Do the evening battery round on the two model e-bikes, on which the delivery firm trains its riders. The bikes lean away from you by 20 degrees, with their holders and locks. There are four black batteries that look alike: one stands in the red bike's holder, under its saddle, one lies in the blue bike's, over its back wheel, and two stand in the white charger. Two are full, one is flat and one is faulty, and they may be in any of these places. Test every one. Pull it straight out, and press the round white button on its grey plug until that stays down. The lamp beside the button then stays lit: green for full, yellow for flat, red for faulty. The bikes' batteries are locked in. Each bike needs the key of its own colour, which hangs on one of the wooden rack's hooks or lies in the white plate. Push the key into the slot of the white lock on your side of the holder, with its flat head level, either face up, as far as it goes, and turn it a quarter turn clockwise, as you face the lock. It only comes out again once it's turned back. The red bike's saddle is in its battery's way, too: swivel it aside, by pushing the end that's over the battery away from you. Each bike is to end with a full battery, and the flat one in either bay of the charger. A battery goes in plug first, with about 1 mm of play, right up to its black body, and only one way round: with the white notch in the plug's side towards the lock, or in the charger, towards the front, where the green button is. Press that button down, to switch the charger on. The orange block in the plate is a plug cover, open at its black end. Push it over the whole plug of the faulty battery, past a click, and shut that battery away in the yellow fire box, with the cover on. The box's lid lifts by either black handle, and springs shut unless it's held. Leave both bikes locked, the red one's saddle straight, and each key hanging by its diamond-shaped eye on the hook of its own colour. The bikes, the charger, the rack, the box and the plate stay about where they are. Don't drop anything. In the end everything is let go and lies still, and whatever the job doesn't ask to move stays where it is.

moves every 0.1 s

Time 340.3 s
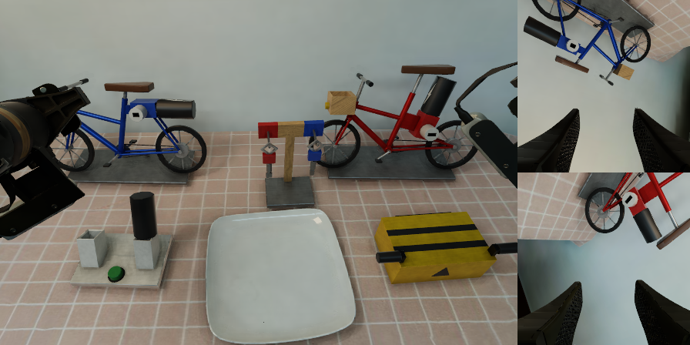C545 R592570341532558575440452563049 L431562336475549584413527458049

hold
hold
hold
hold
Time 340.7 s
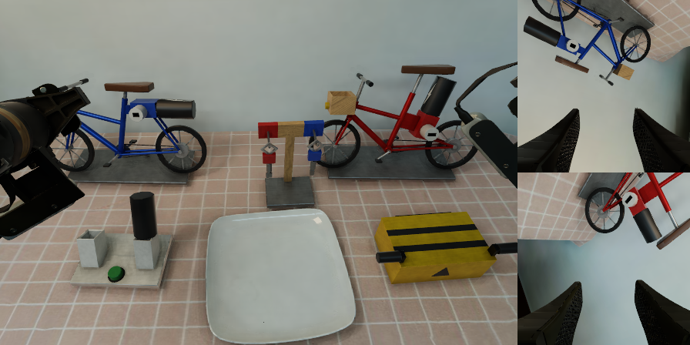C545 R592570341532558575440452563049 L431562336475549584413527458049

hold
hold
hold
hold
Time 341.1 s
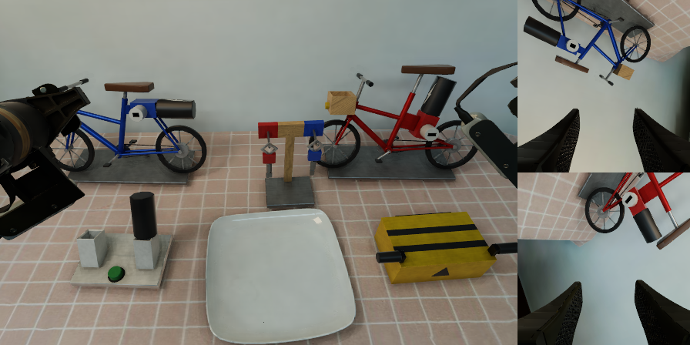C545 R592570341532558575440452563049 L431562336475549584413527458049

done
